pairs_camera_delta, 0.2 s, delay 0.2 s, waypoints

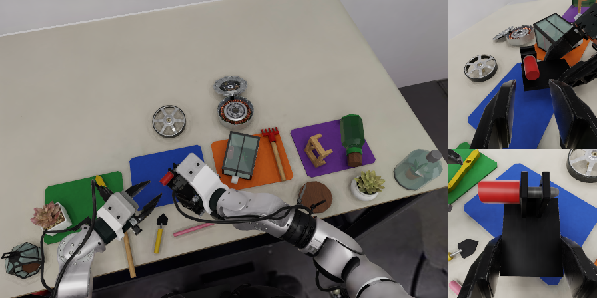R -81 80 709, -66 -19 72, 61 -70 38, 56. L -146 85 651, 62 -54 57, 71 70 -10, 31. Camera 712, 0 -48 -88

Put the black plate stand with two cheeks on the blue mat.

R: position x=+0 y=-3 z=+4 rotation rx=-0.9 ry=+1.4 rz=+1.3 grip=-41 | L: position x=-14 y=+7 z=+1 rotation rx=+1.1 ry=-6.9 rz=+12.8 grip=+6
